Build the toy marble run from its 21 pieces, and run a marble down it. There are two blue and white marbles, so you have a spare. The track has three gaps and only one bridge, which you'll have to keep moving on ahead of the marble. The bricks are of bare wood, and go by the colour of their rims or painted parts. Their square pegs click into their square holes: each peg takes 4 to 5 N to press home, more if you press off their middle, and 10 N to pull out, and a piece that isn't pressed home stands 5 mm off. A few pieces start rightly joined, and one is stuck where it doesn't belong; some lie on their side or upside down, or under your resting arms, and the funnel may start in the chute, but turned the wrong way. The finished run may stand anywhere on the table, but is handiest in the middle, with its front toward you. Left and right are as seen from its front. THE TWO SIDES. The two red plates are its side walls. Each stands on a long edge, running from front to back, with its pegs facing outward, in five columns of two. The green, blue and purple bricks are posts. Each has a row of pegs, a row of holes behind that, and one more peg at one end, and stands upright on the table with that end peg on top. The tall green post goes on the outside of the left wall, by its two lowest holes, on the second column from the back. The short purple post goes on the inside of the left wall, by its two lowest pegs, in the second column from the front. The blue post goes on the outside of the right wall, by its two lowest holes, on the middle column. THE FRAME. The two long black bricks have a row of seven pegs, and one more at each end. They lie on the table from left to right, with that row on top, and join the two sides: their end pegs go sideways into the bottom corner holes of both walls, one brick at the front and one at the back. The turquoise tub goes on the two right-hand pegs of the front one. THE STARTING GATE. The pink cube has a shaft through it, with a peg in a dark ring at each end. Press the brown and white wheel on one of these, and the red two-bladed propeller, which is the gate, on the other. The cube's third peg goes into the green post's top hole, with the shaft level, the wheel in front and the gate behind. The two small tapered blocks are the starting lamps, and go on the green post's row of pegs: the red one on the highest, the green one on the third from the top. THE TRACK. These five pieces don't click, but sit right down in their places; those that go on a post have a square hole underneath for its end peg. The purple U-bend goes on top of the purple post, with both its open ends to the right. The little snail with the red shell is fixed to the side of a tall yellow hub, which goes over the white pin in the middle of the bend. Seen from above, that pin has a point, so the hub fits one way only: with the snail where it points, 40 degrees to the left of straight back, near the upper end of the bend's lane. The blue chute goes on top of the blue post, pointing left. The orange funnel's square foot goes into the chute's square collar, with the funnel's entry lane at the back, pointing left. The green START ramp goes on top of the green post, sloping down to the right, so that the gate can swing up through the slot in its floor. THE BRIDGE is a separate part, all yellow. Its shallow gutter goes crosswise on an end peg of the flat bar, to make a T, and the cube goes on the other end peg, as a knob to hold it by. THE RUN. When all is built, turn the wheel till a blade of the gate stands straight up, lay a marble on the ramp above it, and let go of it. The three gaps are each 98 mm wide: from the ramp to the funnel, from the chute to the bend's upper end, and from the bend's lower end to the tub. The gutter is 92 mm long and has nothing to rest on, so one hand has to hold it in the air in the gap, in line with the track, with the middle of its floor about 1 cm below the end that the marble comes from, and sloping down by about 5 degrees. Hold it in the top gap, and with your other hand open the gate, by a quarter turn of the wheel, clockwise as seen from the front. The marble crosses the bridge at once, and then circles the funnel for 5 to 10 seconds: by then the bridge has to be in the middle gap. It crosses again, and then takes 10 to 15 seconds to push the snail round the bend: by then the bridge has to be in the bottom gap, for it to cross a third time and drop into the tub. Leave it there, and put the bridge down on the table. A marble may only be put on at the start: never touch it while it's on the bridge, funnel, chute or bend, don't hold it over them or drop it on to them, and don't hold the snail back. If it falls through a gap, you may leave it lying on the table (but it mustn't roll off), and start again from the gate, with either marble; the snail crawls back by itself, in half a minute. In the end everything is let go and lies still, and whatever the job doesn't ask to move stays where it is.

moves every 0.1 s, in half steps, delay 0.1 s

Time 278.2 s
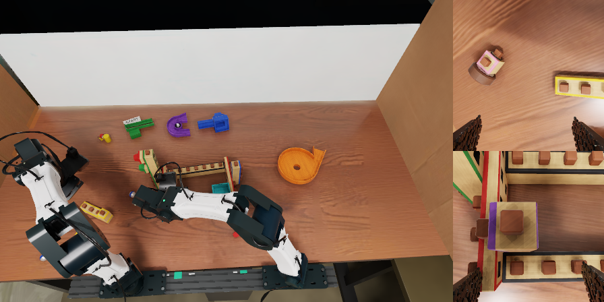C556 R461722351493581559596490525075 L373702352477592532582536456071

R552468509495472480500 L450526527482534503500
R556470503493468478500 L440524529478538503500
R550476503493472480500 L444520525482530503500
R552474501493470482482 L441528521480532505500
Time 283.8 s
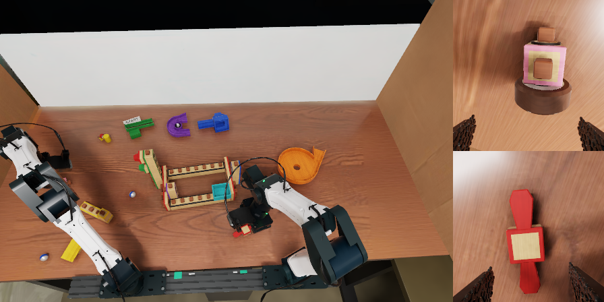C556 R524733329478597490456499590057 L340725368481598506542514410076

R485542487 L505564486494500494500
R487536487494502500500 L507554488494500494500
R489526489 L509542488496500494500
R491520489 L509534488496500494500
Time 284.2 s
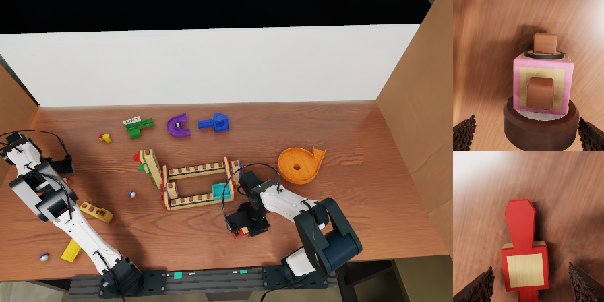C556 R523739329478597490456499590057 L339733368482598505543513410076

R492514492 L511528489496500494500
R492510494 L511524491496500496500
R492506494 L513520491
R492506494 L513518491496500496500
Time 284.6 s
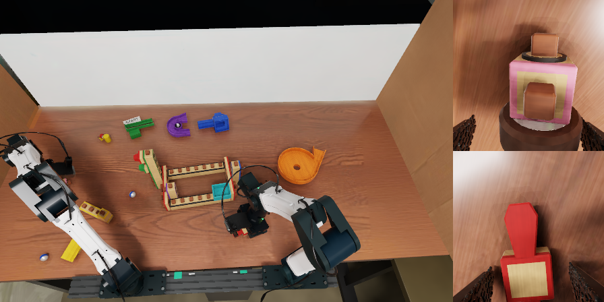C556 R522740328478597490457500590057 L339735368482598505543513410076

R494506494 L513516491496500496500
R494506496 L512516493
R494504496 L512516493
R492504496 L512516493
R492504496 L512516493
R494504496 L512516493
R492504496 L510512495
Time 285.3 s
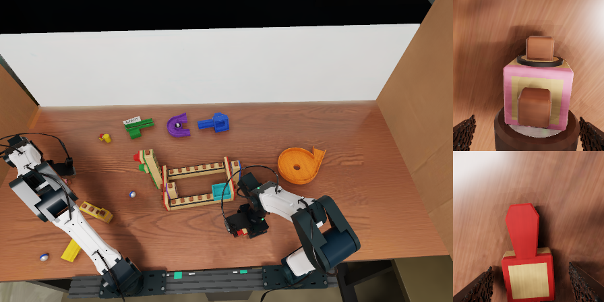C556 R522741328478597489457500590057 L339736367482598504543512410076

R492504496 L506506496
R492504496 L504502500
R492504496
R494504496
